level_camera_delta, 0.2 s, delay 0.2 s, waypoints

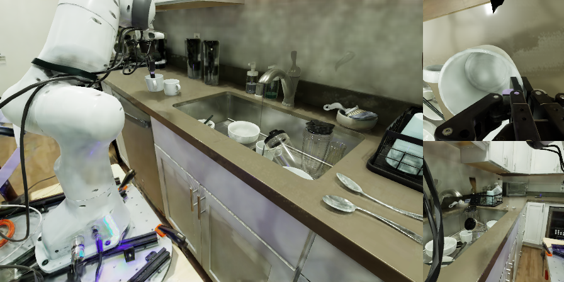R -305 243 1086, 6 99 -9, -41 11 90, 7. Camera 345, 0 50 87, 100 0 0

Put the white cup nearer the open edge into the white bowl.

R552478462498501502494
